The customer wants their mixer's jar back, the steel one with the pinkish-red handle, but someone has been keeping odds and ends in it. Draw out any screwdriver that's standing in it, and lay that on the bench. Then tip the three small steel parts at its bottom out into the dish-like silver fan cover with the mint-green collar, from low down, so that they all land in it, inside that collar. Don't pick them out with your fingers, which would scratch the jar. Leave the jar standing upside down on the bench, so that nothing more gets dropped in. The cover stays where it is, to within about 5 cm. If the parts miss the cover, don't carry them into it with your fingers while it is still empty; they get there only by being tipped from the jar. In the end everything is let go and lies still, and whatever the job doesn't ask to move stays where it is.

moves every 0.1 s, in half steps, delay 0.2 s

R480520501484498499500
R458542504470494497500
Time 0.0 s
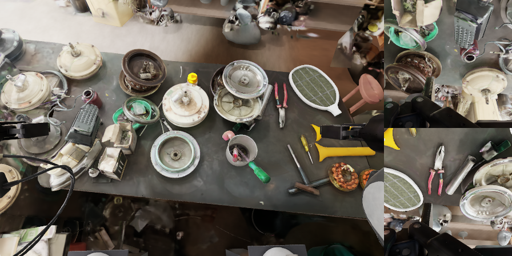C565 R594621307500588547400501498088e581576159 L412618304499587548400501497088e429576154

R443548511462492496500
R447542512464494496500
R454540504464494496500
R450540506464494496500
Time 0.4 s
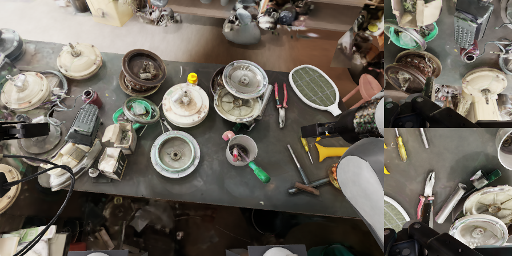C565 R585630308501596527400503493088e582566170 L412618304499587548400501497088e429576154

R450544508464494496500
R450544510464494496500
R450542508464494496500
R450540508464494498500
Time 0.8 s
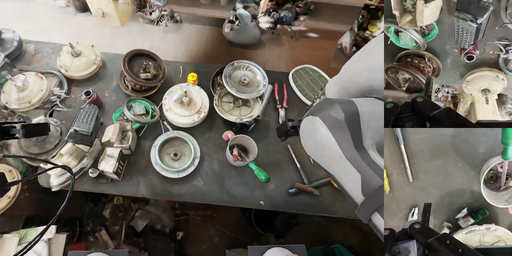C565 R575640308503600501401503487088e582555189 L412618304499587548400501497088e429576154

R470520507480498499500
R474518507482498499500
R474520499480496497500
R466530504476496497500
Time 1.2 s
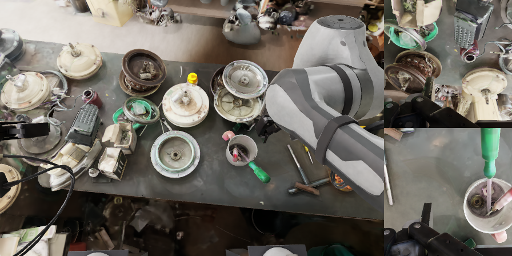C565 R567647310505598480401502483088e581549209 L412618304499587548400501497088e429576154

R479518511488498499500
R488506501490498500500
R486504495490498500500
R482514501488498499500
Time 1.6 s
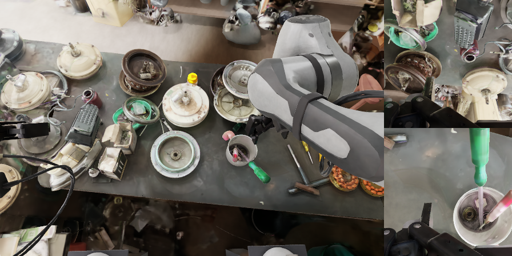C565 R562652310507595468402501481088e579549221 L412618304499587548400501497088e429576154

R484512505490500500500
R488506501492500500500
R488506501492498500500
R488510501492498500500
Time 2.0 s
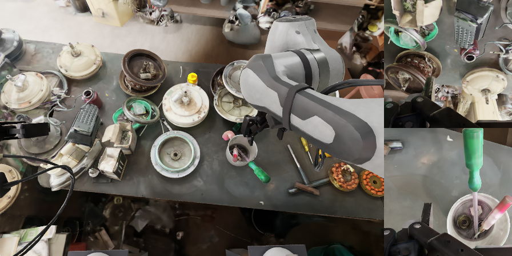C565 R560655310508592461402500479088e578549227 L412618304499587548400501497088e429576154

R488510503492498500500
R492502504
R496498500
hold
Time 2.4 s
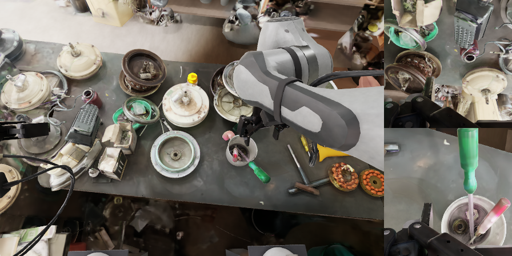C565 R558657310509590457402500478088e577549231 L412618304499587548400501497088e429576154

hold
hold
hold
R503518476494494498483
R506538454488488495483
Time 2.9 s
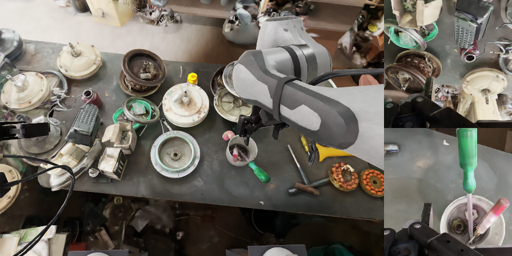C565 R557656310509590457402499478088e577550232 L412618304499587548400501497088e429576154

R508542458490488496486
R508542466492490498480
R512538464492490498484
R510542462492490496484
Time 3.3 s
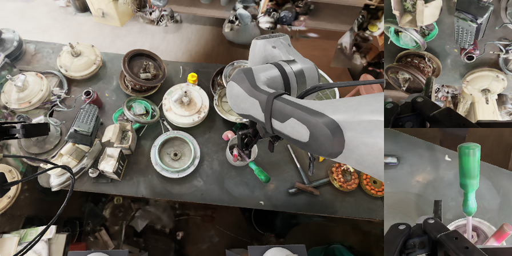C565 R558663302514586451404500471071e577550232 L412618304499587548400501497088e429576154

R503524484496494498491
R504518490
R506518490
R507524486
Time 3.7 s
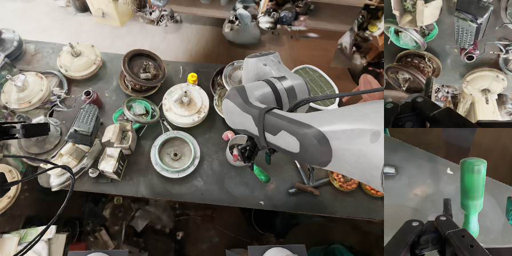C565 R559669296518583448406500467055e576550233 L412618304499587548400501497088e429576154

R506520490
R504514492
R504512494
R504512494
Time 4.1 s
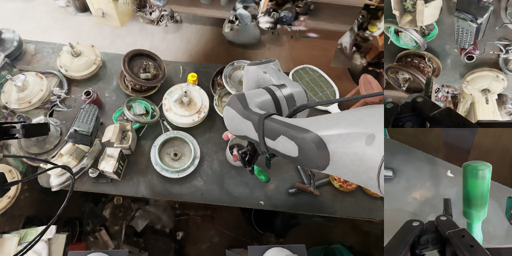C565 R560673293518583448406500467054e576550233 L412618304499587548400501497088e429576154

R504512494500498500500
R504512494
R504508498500498500460
R502504500500498500460
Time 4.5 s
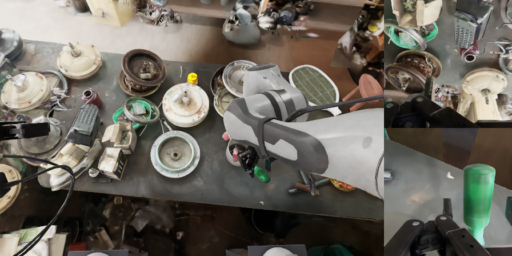C565 R561676292518583448406499467054e576550233 L412618304499587548400501497088e429576154

R502502502500498500460
R502502502500500498460
R502502502500500498470
R500502502500500500475
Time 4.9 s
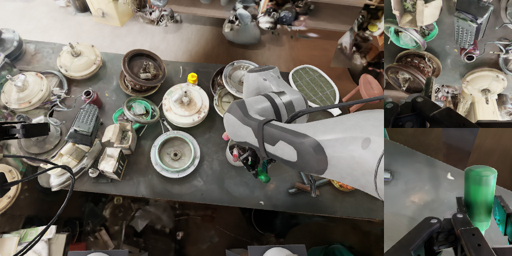C565 R561676291518583448406499466028e576550233 L412618304499587548400501497088e429576154

R500502502500500500475
R505488486500500500475
R511474470
R516456461
R513448467
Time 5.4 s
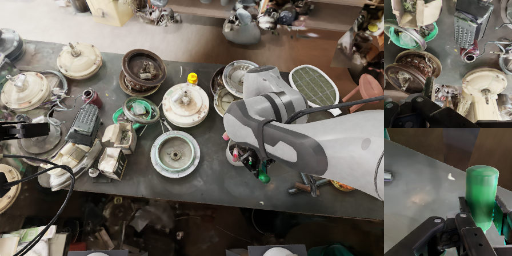C565 R562675290519583448406500466026e577550231 L412618304499587548400501497088e429576154

R511438478
R513430485
R513422489
R513420489
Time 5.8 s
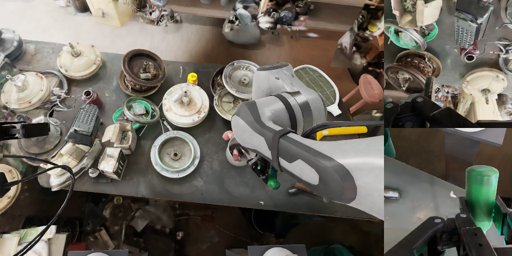C565 R565664285519583448406500466026e578549219 L412618304499587548400501497088e429576154

R508454490
R504486494
R502506498
hold
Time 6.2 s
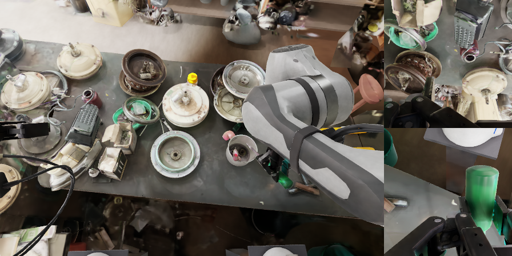C565 R567652283519583448406500466026e580549212 L412618304499587548400501497088e429576154

R500496498
R500496496
hold
hold
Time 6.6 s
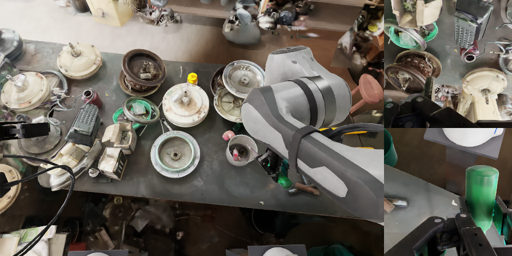C565 R567653283519583448406500466026e580549212 L412618304499587548400501497088e429576154

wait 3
R515520517512506503490
R531540533526512505490
R531540527522510505490
R529538523520510503490
